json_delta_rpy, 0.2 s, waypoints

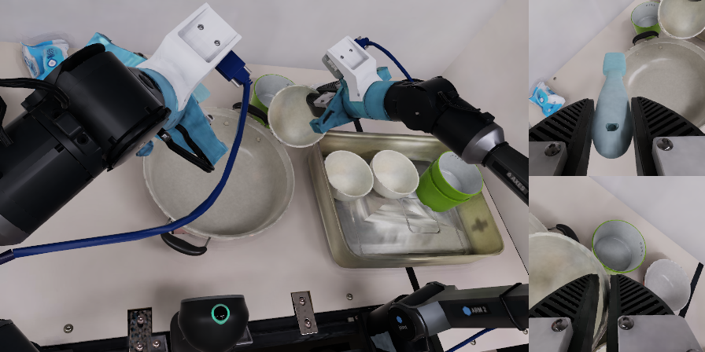R 377 -177 195, 66 17 -73, 53 -80 29, 9. L 242 107 326, 65 -34 -68, -64 -73 -24, 30. Camera -107 193 734, 48 -35 -80, -18 -94 30

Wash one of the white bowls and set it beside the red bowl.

{"right": {"position": {"x": -2.5, "y": 32.0, "z": 2.7}, "rotation": {"roll": -3.3, "pitch": -0.9, "yaw": 8.0}, "grip": 0.00}, "left": {"position": {"x": -21.8, "y": -4.4, "z": -3.0}, "rotation": {"roll": 2.1, "pitch": -1.7, "yaw": -4.7}, "grip": 0.00}}
